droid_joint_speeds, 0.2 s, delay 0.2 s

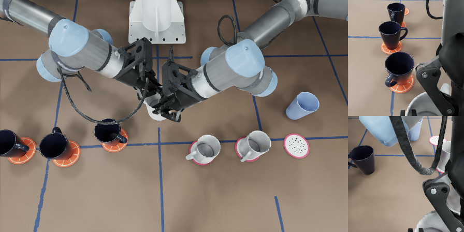R joints 40 -50 85 -41 130 -5, 483 0 206, 0 64 -77, 100 0 0, 11. L joints -44 -138 -72 -144 -133 5, 554 -11 207, 0 -64 -77, -100 0 0, 12. Camera 836 -5 808, -40 7 -92, 6 100 5

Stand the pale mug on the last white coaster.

[0.01, -0.01, 0.02, -0.02, 0.02, 0.00, 0.61, 0.00, 0.00, 0.00, 0.00, 0.01, 0.00, 1.00]
